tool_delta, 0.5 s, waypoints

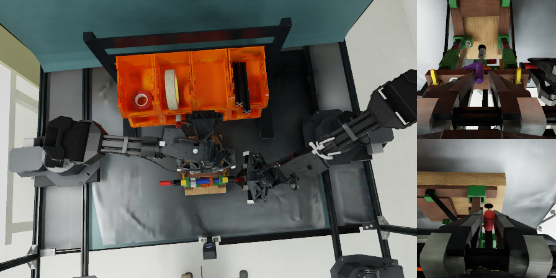R 98 903 74, -42 91 -3, 5 0 -100, 11. L -11 805 108, -1 100 0, 100 1 5, 16. Camera 1043, 0 98 22, 100 0 0

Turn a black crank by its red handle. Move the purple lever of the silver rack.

R497503488499499500512 L500502496500500500509
